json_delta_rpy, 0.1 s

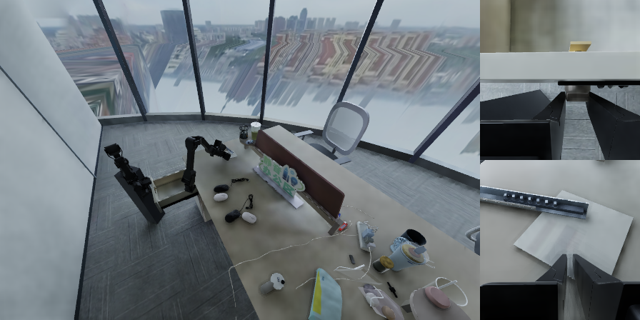R 448 -424 17, 68 -27 -68, -36 -93 1, 6. L -34 102 -142, 31 -24 -92, -66 -75 -3, 18. Camera -640 -915 991, 72 23 -66, 31 -95 0

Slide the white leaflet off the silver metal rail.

{"right": {"position": {"x": -3.5, "y": 3.4, "z": -0.2}, "rotation": {"roll": 0.0, "pitch": 0.0, "yaw": 0.2}, "grip": 0.08}, "left": {"grip": 0.15}}
